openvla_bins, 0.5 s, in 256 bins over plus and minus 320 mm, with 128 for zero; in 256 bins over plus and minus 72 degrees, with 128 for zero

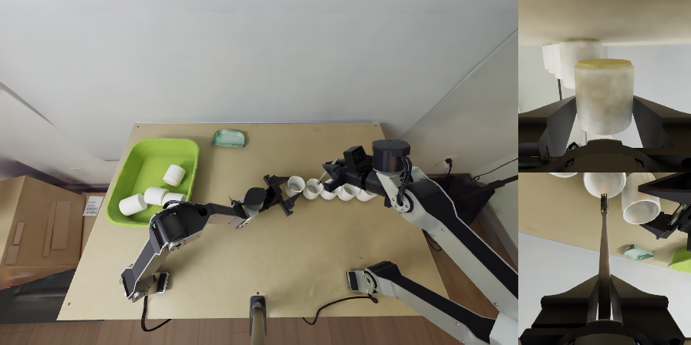R 206 -21 561, -42 -27 86, -84 48 -26, 10. L 135 49 684, 87 -38 32, -49 -78 39, 61. Camera 702, 1 -46 -89

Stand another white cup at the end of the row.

121 129 129 128 127 126 0 129 131 134 129 129 127 60
